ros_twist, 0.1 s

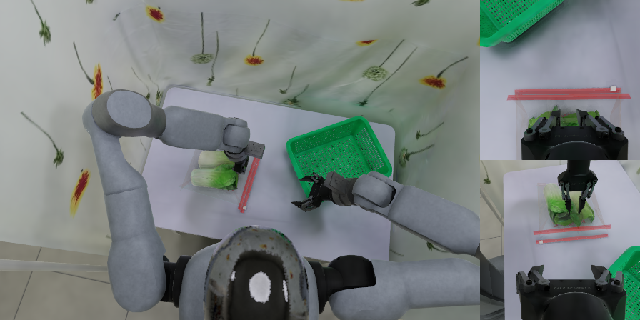R 284 -158 209, 20 52 -83, 94 -35 0, 80. L 381 14 113, -3 -14 -99, -97 26 0, 27. Camera 19 24 1280, 32 1 -95, 4 -100 1

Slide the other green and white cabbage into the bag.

right_twist: {linear: {x: 0.000, y: 0.000, z: 0.000}, angular: {x: 0.00, y: 0.00, z: 0.00}}
right_gripper: {position: 0.081}
left_twist: {linear: {x: 0.067, y: 0.120, z: 0.087}, angular: {x: -0.29, y: 0.09, z: -0.02}}
left_gripper: {position: 0.028}
